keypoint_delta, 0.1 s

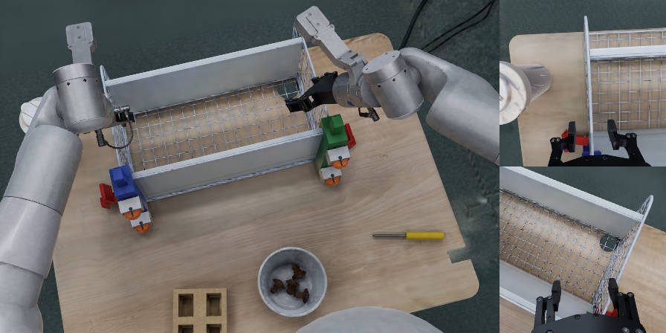R 101 1017 476, -42 84 36, 75 9 66, 60. L -253 1032 421, -7 97 25, 97 1 26, 41. Camera 1217, 0 95 31, 100 0 0

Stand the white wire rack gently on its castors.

R497499523516509515521506494 L500500500496500499504500501
